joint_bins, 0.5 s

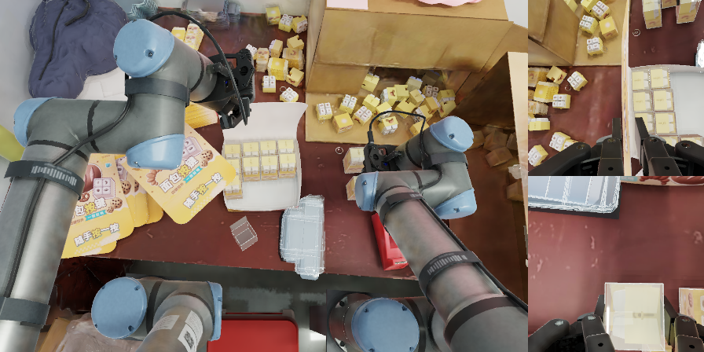R joints -83 -85 -137 -49 110 -91, 355 -269 83, -5 34 -94, 99 12 0, 45. L joints -88 -69 -115 -67 67 83, 419 50 340, 31 -39 -87, -95 -13 -28, 14. Camera 20 -16 968, 36 2 -93, 8 -100 1

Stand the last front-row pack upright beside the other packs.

128 126 126 132 128 128 15 128 128 128 128 128 128 129
